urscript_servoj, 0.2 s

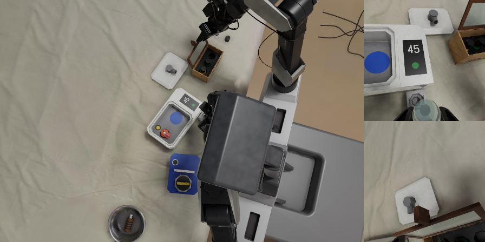R joints -30 90 -38 2 37 18, 296 -387 175, 44 30 -84, -50 -70 -51, 29. L joints -73 133 -98 24 24 -37, 196 -139 156, 25 -34 -91, -47 -86 20, 24. Camera 235 71 1062, 5 -17 -98, -96 -28 0
servoj([-0.5270, 1.5687, -0.6572, 0.0413, 0.6497, 0.3166]) # right
rq_move(177) # right
servoj([-1.2672, 2.3161, -1.7099, 0.4112, 0.4180, -0.6387]) # left
rq_move(190) # left

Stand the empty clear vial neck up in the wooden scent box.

servoj([-0.3450, 1.5226, -0.6286, -0.0672, 0.7486, 0.4905]) # right
rq_move(175) # right
servoj([-1.0919, 2.0141, -1.2982, 0.0186, 0.1842, -0.6359]) # left
rq_move(226) # left
